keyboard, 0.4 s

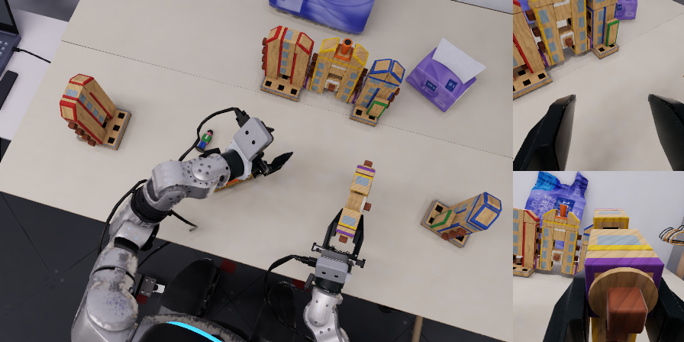R 168 698 122, 33 -21 92, 91 -19 -37, 31. L 41 684 259, 75 43 50, 57 -5 -82, 54. Camera 857, 0 96 29, 100 0 0

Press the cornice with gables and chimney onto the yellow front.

R> f1 x31 L> a37 f29 s1 e3 j1
